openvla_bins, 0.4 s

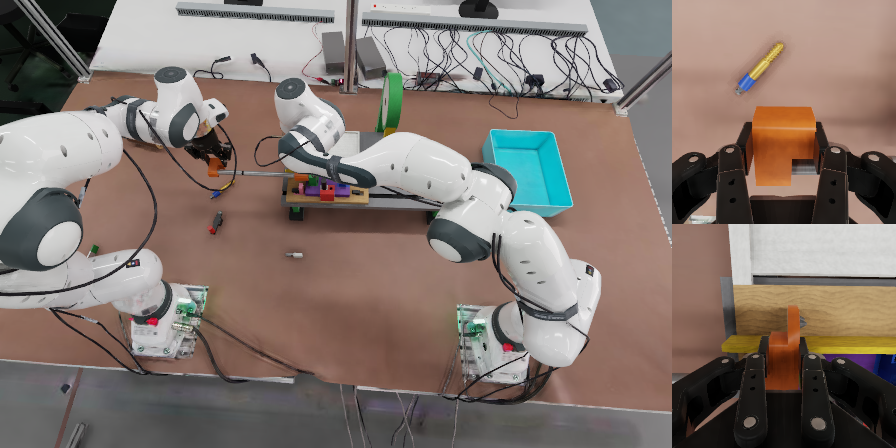R -102 -189 1083, 0 34 94, 100 2 -1, 27. L -382 -195 1079, -1 41 91, 100 3 0, 45. Camera 1113, 1 -41 -91

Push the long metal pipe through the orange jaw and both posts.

128 129 129 128 128 128 111 129 128 128 128 128 128 14
